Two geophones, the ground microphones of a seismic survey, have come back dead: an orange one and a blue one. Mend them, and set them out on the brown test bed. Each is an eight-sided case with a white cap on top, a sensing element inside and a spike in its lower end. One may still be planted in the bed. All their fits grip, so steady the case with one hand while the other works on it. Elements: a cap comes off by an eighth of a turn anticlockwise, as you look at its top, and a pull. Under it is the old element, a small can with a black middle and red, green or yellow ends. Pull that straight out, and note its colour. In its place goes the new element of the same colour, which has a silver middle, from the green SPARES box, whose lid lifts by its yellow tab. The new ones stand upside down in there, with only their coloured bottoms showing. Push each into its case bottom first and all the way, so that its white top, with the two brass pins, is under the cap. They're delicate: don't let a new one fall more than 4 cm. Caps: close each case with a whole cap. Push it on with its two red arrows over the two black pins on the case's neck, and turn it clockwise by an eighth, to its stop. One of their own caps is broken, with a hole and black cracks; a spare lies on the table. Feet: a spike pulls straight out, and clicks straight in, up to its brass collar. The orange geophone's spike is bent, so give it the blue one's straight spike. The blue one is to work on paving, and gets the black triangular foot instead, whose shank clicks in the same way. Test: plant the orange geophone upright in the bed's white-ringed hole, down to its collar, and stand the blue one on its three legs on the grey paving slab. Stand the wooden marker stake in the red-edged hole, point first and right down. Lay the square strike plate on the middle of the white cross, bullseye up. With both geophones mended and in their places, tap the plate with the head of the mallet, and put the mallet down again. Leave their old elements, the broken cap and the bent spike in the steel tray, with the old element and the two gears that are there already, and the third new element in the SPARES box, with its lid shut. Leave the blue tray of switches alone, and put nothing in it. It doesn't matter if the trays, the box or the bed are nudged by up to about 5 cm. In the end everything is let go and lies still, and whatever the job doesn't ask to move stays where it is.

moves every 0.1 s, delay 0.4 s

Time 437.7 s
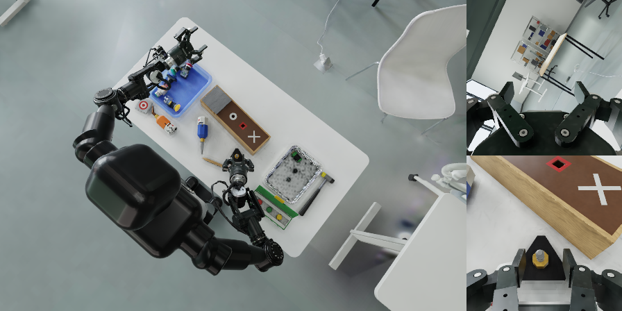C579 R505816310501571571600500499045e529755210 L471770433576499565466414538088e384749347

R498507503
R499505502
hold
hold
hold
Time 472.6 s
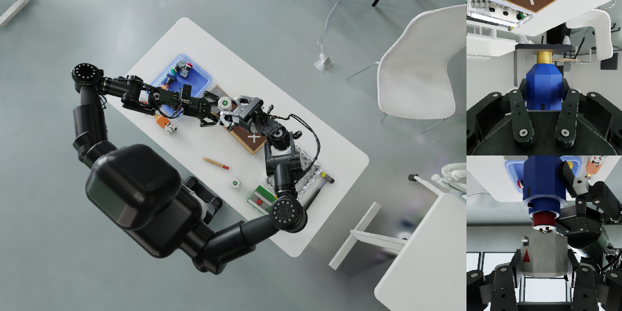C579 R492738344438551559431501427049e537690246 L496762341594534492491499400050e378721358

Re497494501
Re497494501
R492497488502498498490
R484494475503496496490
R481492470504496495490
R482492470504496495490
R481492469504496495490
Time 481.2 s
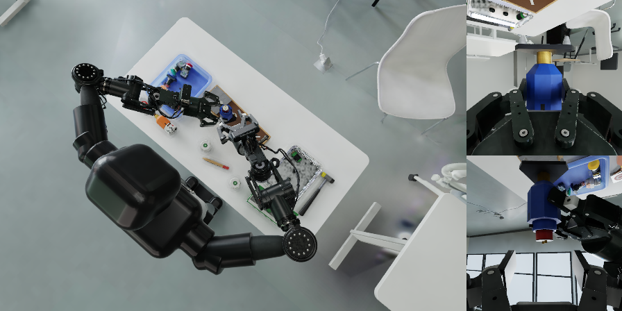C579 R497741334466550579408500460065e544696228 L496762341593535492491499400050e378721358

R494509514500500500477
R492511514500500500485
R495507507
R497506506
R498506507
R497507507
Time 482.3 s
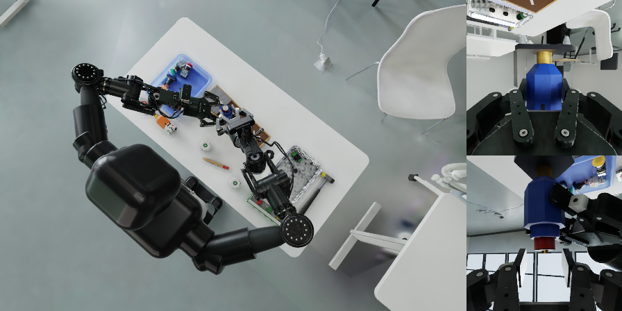C579 R494745342466550580408501461043e543698236 L496762341593535492491499400050e378721358

R500502502
R500502500
R499502499
hold
hold
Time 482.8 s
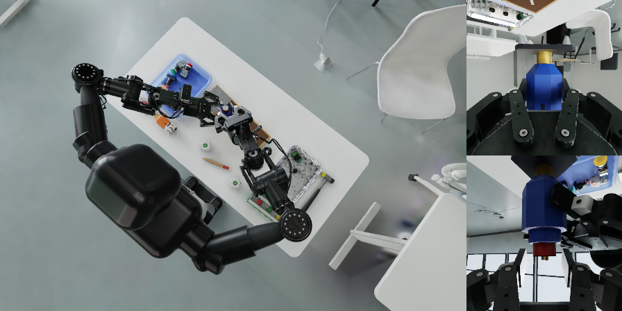C579 R493746344467550580408501461043e543699239 L496762341593535492491499400050e378721358

R500500500499500500460
R500500500500500500460
R500499500500500500471
R500499500500500500475
R500499500500500500475
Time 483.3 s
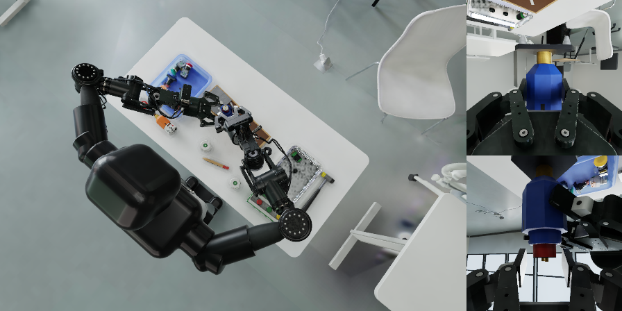C579 R493747344466550580408500461029e543699239 L496762341593535492491499400050e378721358

R500500500500500500475
R500488500
R500477500
R501469501
R501469501
R501481501
R501493501
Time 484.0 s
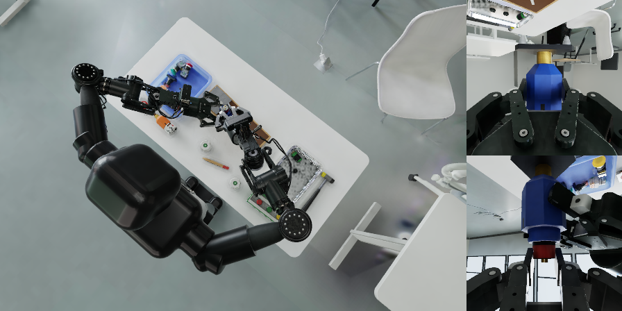C579 R493743344466551579408500461026e542698239 L496762341593534491491499400050e378721358

hold
hold
R515500493500504500490
R528500487500508500490
R535501484500509500490
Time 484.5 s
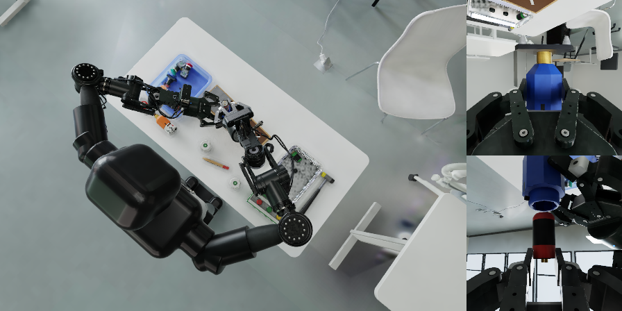C579 R493735344466550580408500461025e542694236 L496762341593535492491499400050e378721358

R522501490500506500490
R523504490500506500490
R527507487500507500490
R535509484500509500490
R521506490500506500490
R520511490500505500490
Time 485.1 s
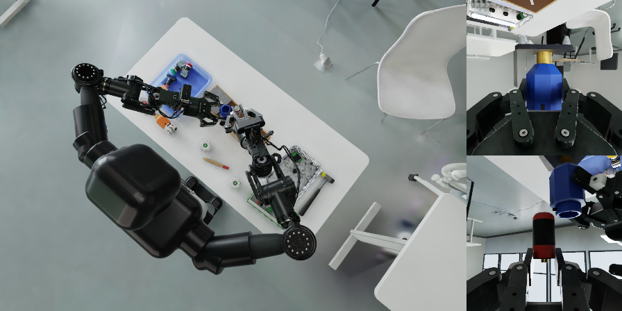C579 R507736338477550583404500473025e544694227 L496762341593535492491499400050e378721358

R524516488500506500490
R530520485499508500490
R518512490499505500490
R518514491499505500490
R523519489500506500490
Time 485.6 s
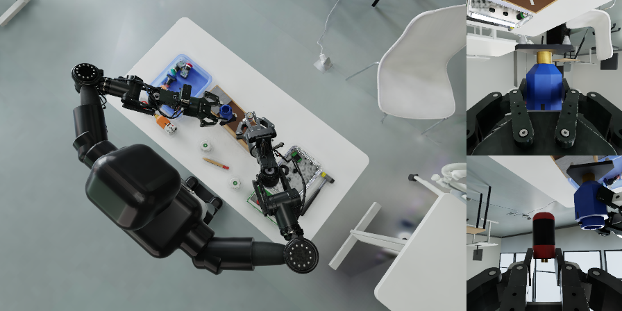C579 R518740332486550586401501483025e545695219 L496762341593535492491499400050e378721358

R528524486500508500490
R517516490499505501490
R516517490499504501490
R522520489500506500490
R527526486499508500490
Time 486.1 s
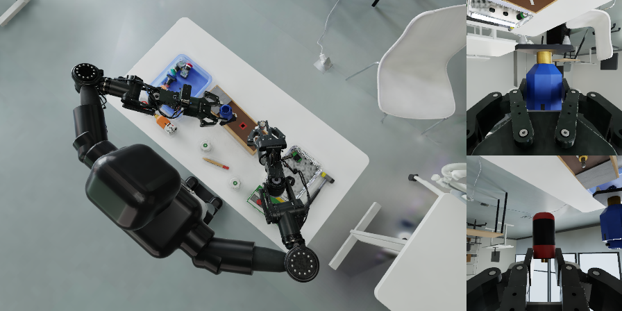C579 R530748327496550587400501494025e545698213 L496762341593535492491499400050e378721358

R517517491499505500490e500510493
R517517491499504500490e500510494
R522521490500505500490
R526527487500507500490
R515518491500505501490
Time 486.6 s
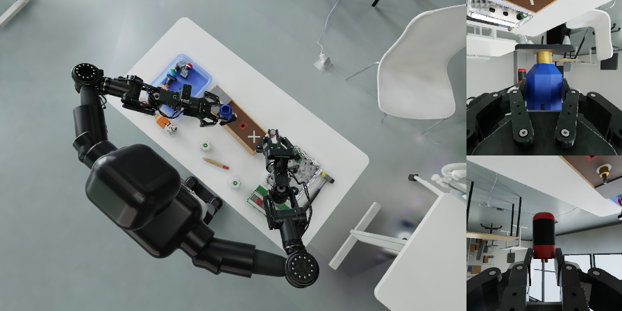C579 R539757322503551586400501503025e545701209 L496762341593535492491499400050e378721358

R516518490499505501490
R522521489500506500490
R526527487499507500490
R514519491499504500490
R513518492499503500490
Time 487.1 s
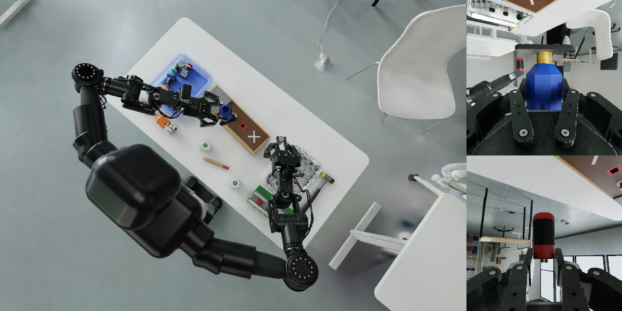C579 R549766318511550586401500512025e545705206 L496762341593535492491499400050e378721358

R519522490500505500490
R524527487499507500490
R513518492499504501490
R514518493500504500490
R519522491500505500490
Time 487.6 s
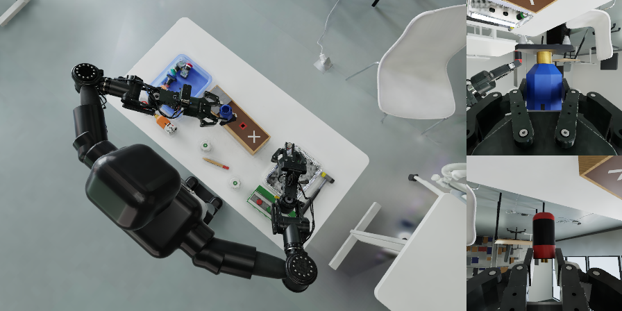C579 R560776312520550585402501522025e545709206 L496762341593535492491499400050e378721358

R523528486499506501490
R514517492500503501490
R514519492499504500490
R519522491500505500490
R523528487499506500490
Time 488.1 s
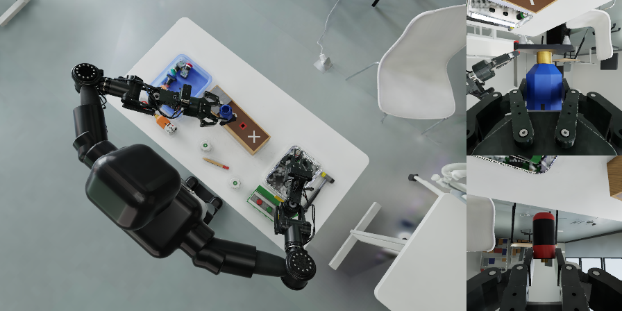C579 R570786307527550582405501531025e545714207 L496762341593535492491499400050e378721358

R513519492499504500490
R512518493500504501490
R518521491500505501490
R521525488499506500490
R513517494500504500490
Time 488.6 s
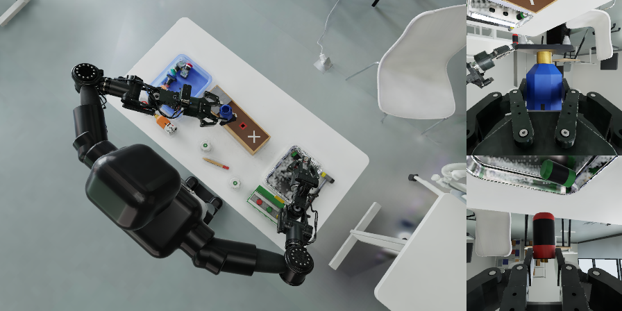C579 R580795302534550579408501539025e545719209 L496762341593535492491499400050e378721358

R505517497
R503518499
R501519499500501500490
R501514500
R500512500
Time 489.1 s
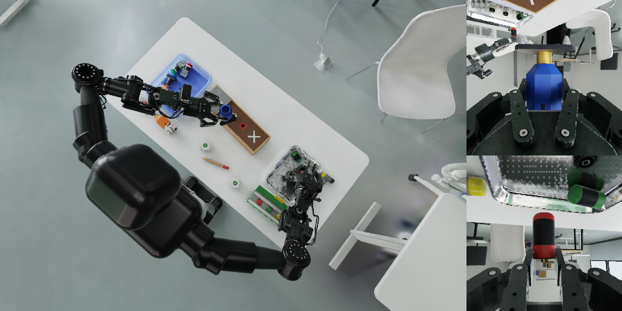C579 R588805298540550577411501546025e544726211 L496762341593535492491499400050e378721358

R500509500
R499509500
R500508501
R500508500500501501490
R500507501
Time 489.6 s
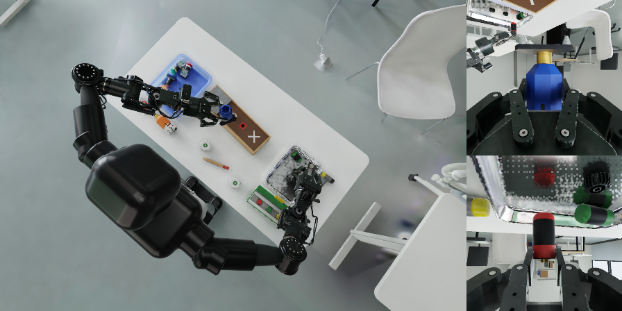C579 R589811297541550576412501547025e543731213 L496762341593535492491499400050e378721358

R499505501
R498503501
R498501501
hold
hold
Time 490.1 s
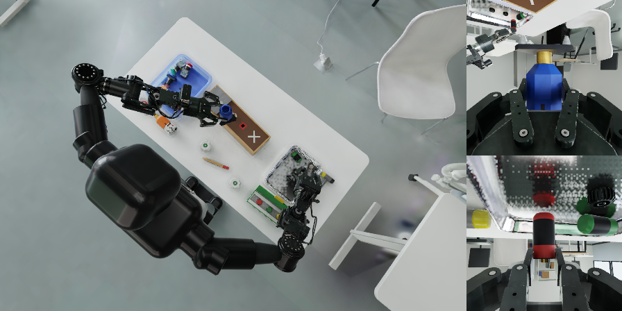C579 R590814297541551576412501548025e543733215 L496762341593535492491499400050e378721358

R499500501500500500518
R499500500500500500518
R500500500500500500515
hold
hold
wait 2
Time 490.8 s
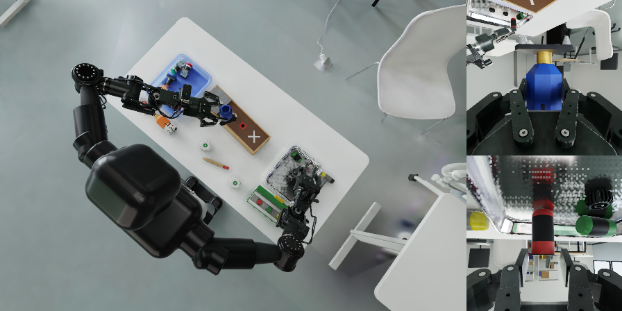C579 R589814298541550576412500548042e543732214 L496762341593535492491499400050e378721358

R493486492499500501500
R486472483497500502500
R481467477493502504500
R477470477489503506500
R471471479488502507500
R470471478487502508500
R469473478486502509500
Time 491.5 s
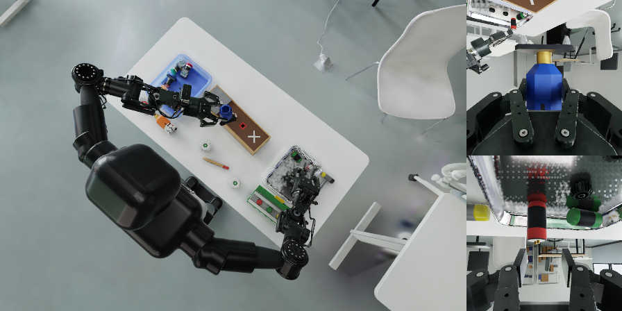C579 R584807292540556572413500549042e544723208 L496762341593535492491499400050e378721358

R470472480487503508500
R472474483488502507500
R474477484489501507500
R481482489492501505500
R480485488492502505500
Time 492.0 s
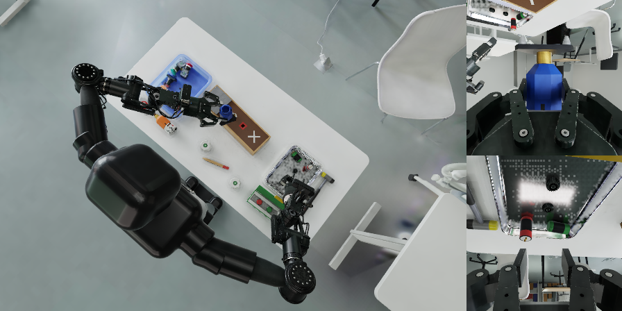C579 R567795280531579553415498553042e543706198 L496762341593535492491499400050e378721358

R475486484489502507500
R481488489492501505500
R483491491493501504500
R478495486490502506500
R477497487490501506500
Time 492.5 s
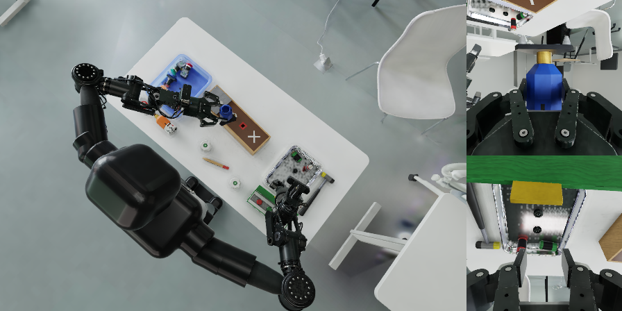C579 R553787271521591535417498556042e541699196 L496762341593535492491499400050e378721358

R482496491492500504500
R481505491492500504500
R479516489491501505500
R480519488491501505500
R489511493495500502500
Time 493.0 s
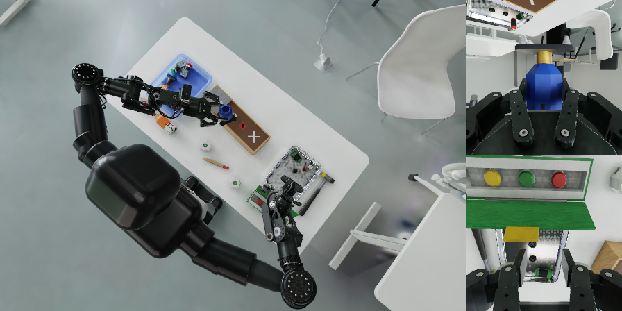C579 R541786264510598517419498559042e541693202 L496762341593535492491499400050e378721358

R493511494496500502500
R492513493496500502500e500493520
R491514493496501502500e499491523
R494509497497500501500
R495508497497500502500
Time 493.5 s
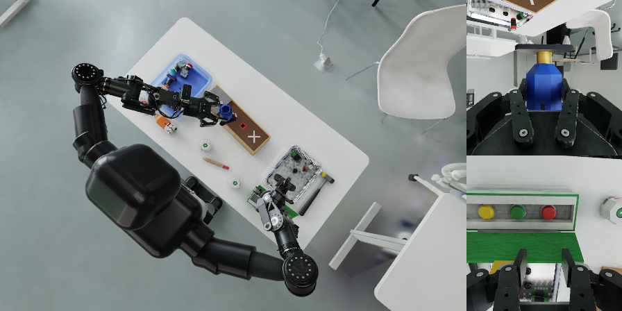C579 R535793260505600507420500560042e542689210 L496762341593535492491499400050e378721358

R496508496
R496507496498500501500e497492517
R496507496e496489520
R498505499498500500500
R497505498
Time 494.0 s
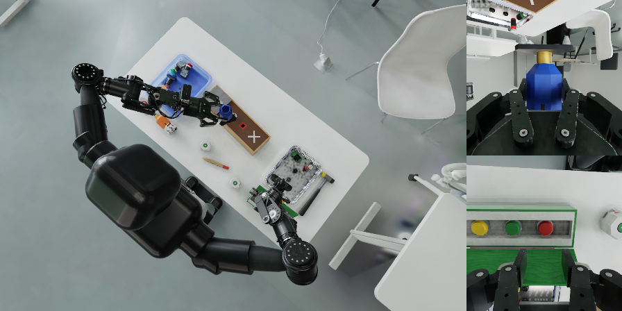C579 R531798258502600502421500561042e542688218 L496762341593535492491499400050e378721358

R499503498
Re498495507
Re497495506
hold
hold
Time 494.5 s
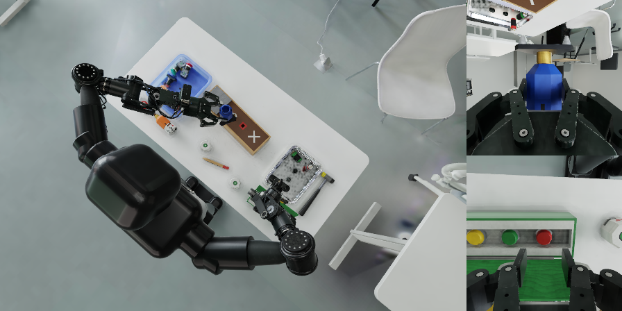C579 R530801257500600500421500561042e542686223 L496762341593535492491499400050e378721358

hold
R500513499
R500523499
R499525498
R499514499e499505517
R499511499e498503516
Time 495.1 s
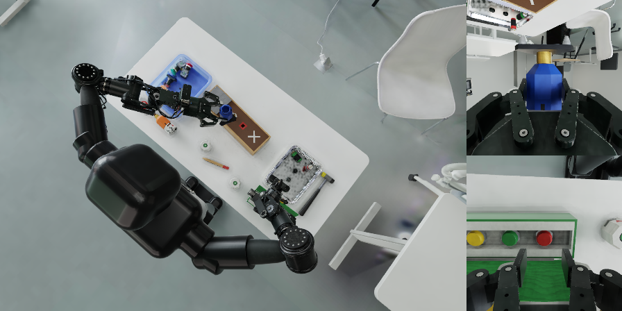C579 R530804257501600500421500561042e541686227 L496762341593535492491499400050e378721358

R501512500
R500513499
R500511499
R500508500
R500507500
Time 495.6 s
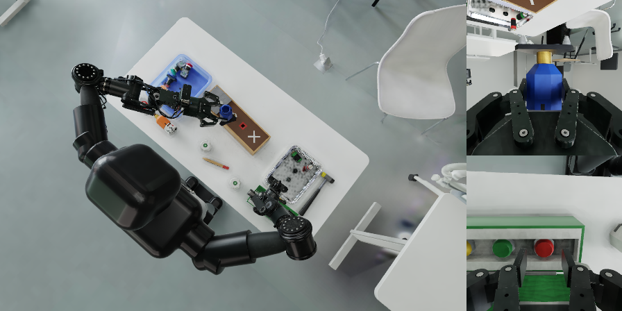C579 R530811257500600500421500561042e542691232 L496762341593535492491499400050e378721358

R500508500
R500508501e499504510
R500506501e498502509
R500503500
hold
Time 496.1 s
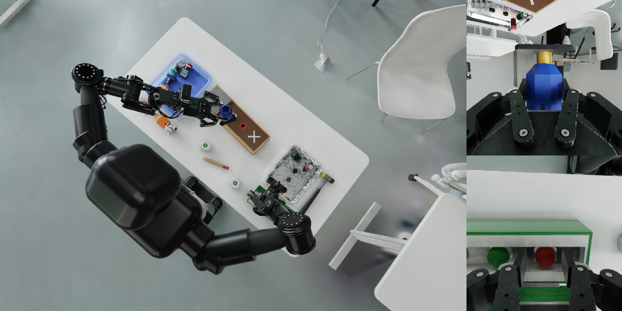C579 R530815256500600499421501561042e543694235 L496762341593535492491499400050e378721358

hold
hold
R500500499499500500460
R500500499499500500460
R500500500500500500470
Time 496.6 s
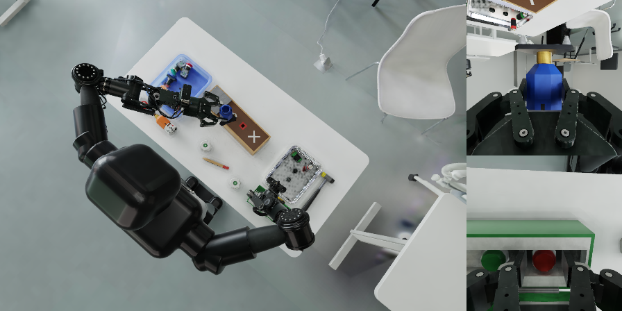C579 R529817257500600500421500561042e542695237 L496762341593535492491499400050e378721358

R500500500500500500475
R500499500500500500475
R500499501500500500475
hold
hold
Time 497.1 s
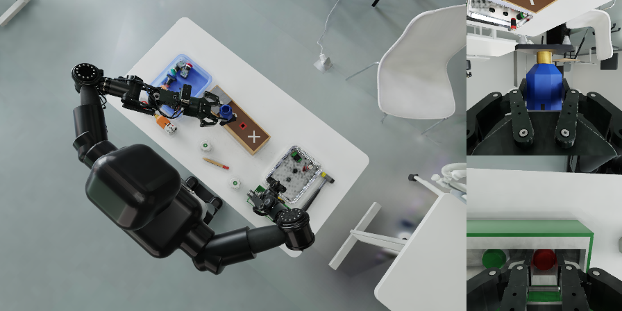C579 R529816257500600499421501561025e542693236 L496762341593535492491499400050e378721358

R500489500
R500479500
R500470501
R501465501
R499464503502498500490
R498466505503497500490
R490482508505491501490e493484492
R484497512508485501490e498496500
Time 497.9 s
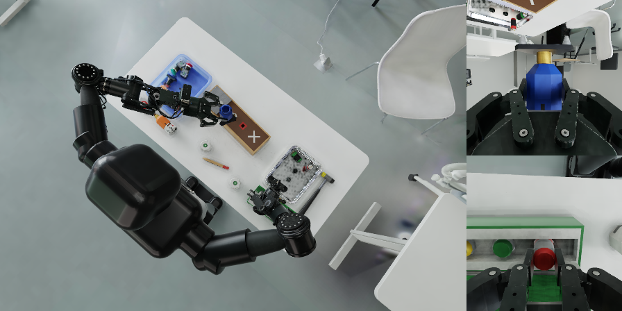C579 R529805256500600499421501561025e540687232 L496762341593535492491499400050e378721358

R479504511508483502490
R478505511508484503490
R478505511508484503490
R478505511508484503490
R478505511508483503490
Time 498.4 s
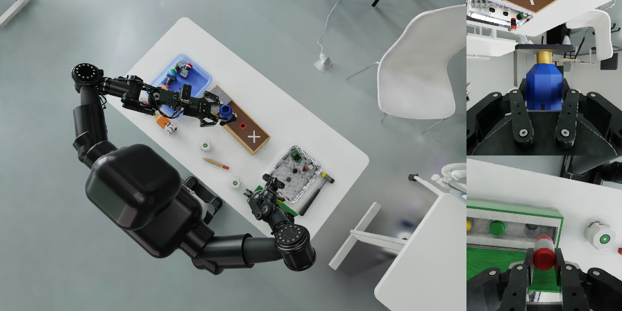C579 R523798261498600509410494544025e538680227 L496762341593535492491499400050e378721358

R478505511507483503490
R477505511507484502490
R477505511508484502490
R477505511508483503490
R478505511507483503490
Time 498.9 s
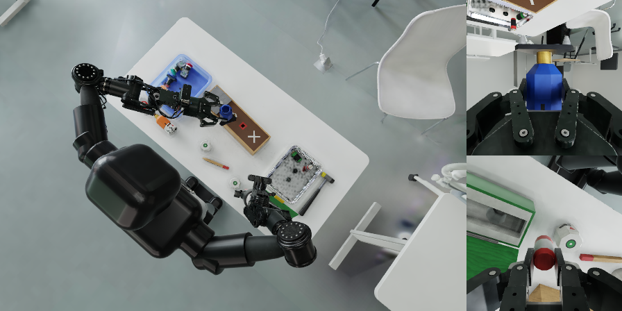C579 R513801268489597522402486513025e540684229 L496762341593535492491499400050e378721358

R479505512508483503490
R478505511508483503490e503514508
R479506511507484502490
R479505511508484502490
R478505511508483502490
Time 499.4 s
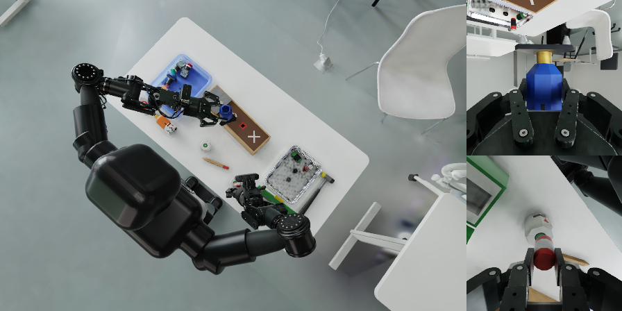C579 R502803274477592531404483480025e541689235 L496762341593535492491499400050e378721358

R478505511507483503490
R479505512508483503490
R480506512508483502490
R479506511508484502490
R478505511508483502490
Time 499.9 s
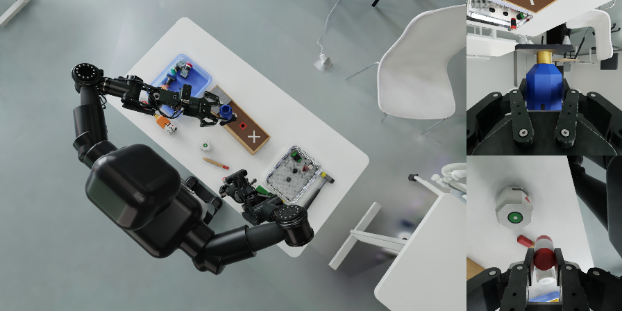C579 R492805280464586535415484450025e541695241 L496762341593535492491499400050e378721358

R478505511507483502490
R478505512508483503490
R478506512508483503490e495516512
R479507511508483502490
R484518508506488502490
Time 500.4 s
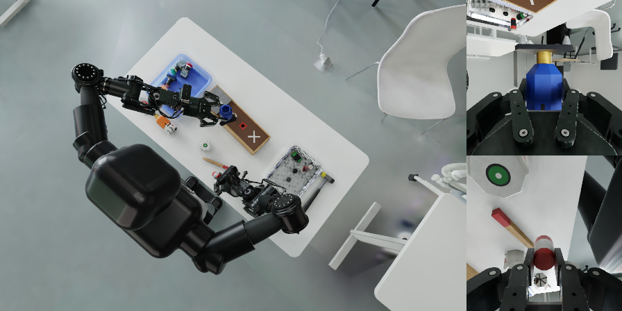C579 R480808287449579534437492422025e539703249 L496762341593535492491499400050e378721358

R489526505503492501490
R492527502502495501490
R494515501501497501490
R502510497
R508509495
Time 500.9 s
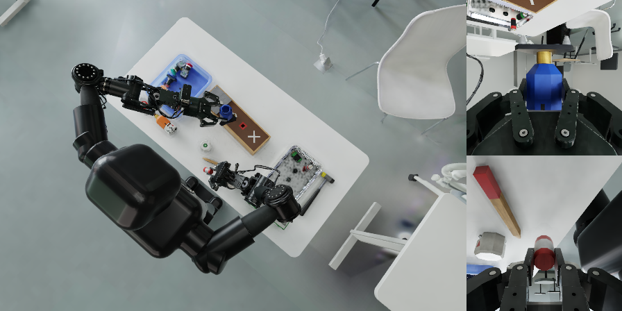C579 R473815292440574530455500411025e536710255 L496762341593535492491499400050e378721358

R510510494
R509508495
R508509495
R506508496
R506509496
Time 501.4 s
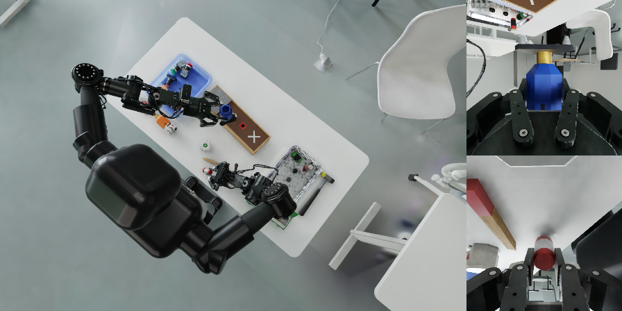C579 R473820292438572529458501409025e535717256 L496762341593535492491499400050e378721358

R506508496
R505508496
R505507496
R504505497
R502503498
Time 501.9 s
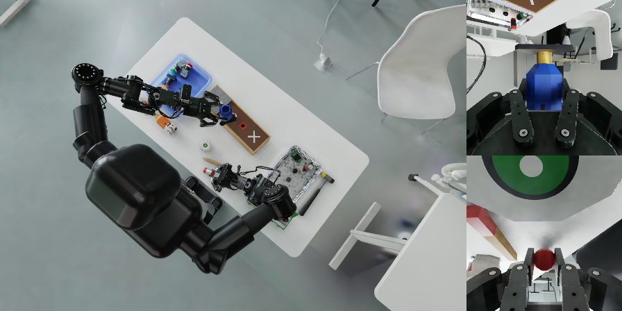C579 R476823290438573529458500409025e536719255 L496762341593535492491499400050e378721358

R501502498
R501501498
R501501498
R501501498
R501501499
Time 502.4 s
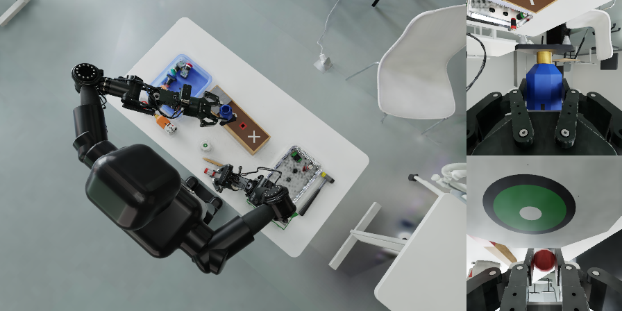C579 R477825290438573529458500409025e536720255 L496762341593535492491499400050e378721358

hold
R501501499500500500517
R501500499500500500517
R500500500500500500514
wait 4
R495499503497500493500
R490499505494500485500
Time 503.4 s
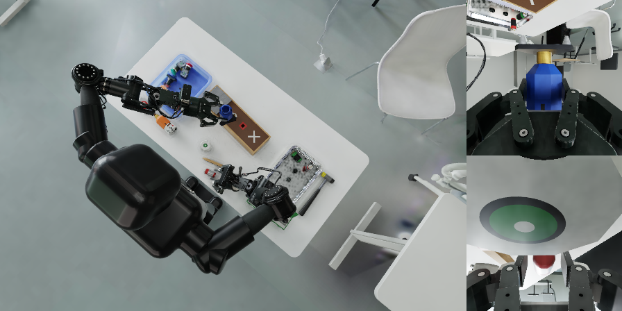C579 R477825289441575528457500410040e533718258 L496762341593535492491499400050e378721358

R484496506493499483500
R484497505492498483500
R486499505493498484500
R487500505494498486500e483501516
R489501503495498489500e489508509
R493501502498499496500
R495502502498500496500
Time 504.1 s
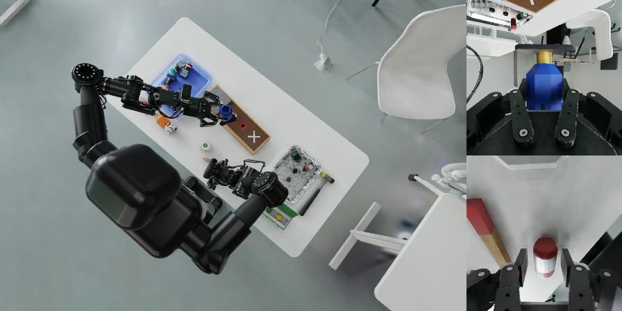C579 R473825292464592518456500410040e527714266 L496762341593535492491499400050e378721358

R495502502496500492500
R492501504496499491500e489512507
R492502504497499491500e492517504
R494502501498500496500
R495501500
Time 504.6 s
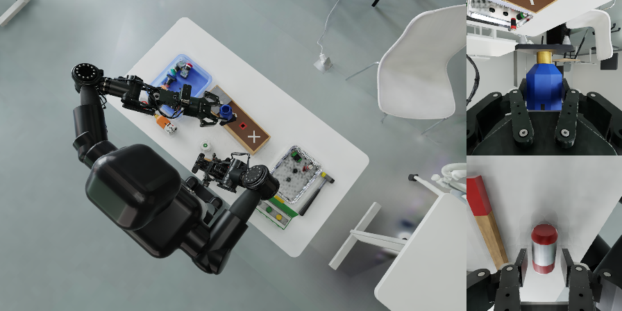C579 R470826293478597510457499410040e521715271 L496762341593535492491499400050e378721358

hold
hold
hold
R500501500500500500460
R500501500500500500460
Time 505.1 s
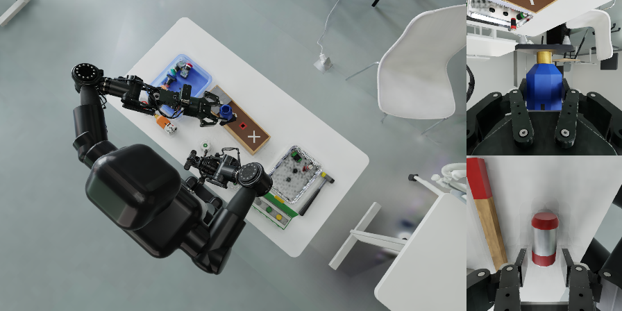C579 R468826294485599507458500409040e517719273 L496762341593535492491499400050e378721358

R500500500500500500473
R500500499500500500475
R500500499500500500475
R500500500500500500475
R501485500
